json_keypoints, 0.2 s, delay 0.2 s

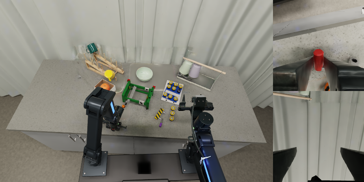R 268 -269 354, 99 -6 -8, 6 100 -4, 86. L 236 192 18, 14 12 -98, 25 96 15, 18. Camera -164 44 1059, 56 -2 -83, -3 -100 0
{"right": {"points": [148.8, -261.2, 363.3, 264.9, -321.7, 356.3, 271.5, -216.2, 351.7]}, "left": {"points": [219.2, 177.7, 135.9, 240.8, 210.1, 20.8, 231.2, 174.0, 15.0]}}

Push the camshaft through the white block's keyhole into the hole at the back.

{"right": {"points": [148.8, -261.3, 363.2, 264.9, -321.8, 356.2, 271.4, -216.3, 351.6]}, "left": {"points": [219.5, 177.7, 151.3, 238.8, 201.6, 34.9, 233.8, 182.5, 31.9]}}
